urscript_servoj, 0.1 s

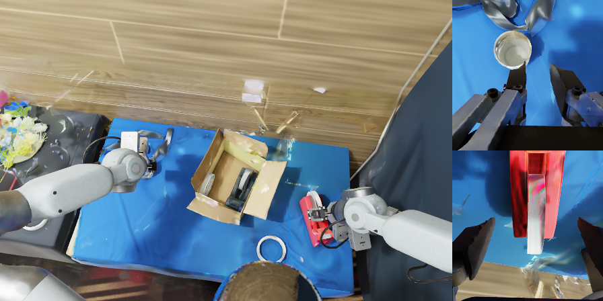R joints -117 -35 64 117 -51 26 -32, 449 -228 88, 33 11 -94, -30 95 1, 75. L joints 111 34 -57 -107 -141 16 -35, 533 331 116, 45 4 -89, 8 -100 0, 23. Camera 42 53 1181, 47 3 -88, 10 -99 2
servoj([-2.0449, -0.6189, 1.1194, 2.0483, -0.8859, 0.4538, -0.5500]) # right
rq_move(46) # right
servoj([1.9348, 0.6018, -1.0002, -1.8667, -2.4650, 0.2828, -0.6126]) # left
rq_move(192) # left

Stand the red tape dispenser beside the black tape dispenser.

servoj([-2.1328, -0.6840, 1.1147, 1.9865, -0.9112, 0.3889, -0.5160]) # right
rq_move(44) # right
rq_move(193) # left
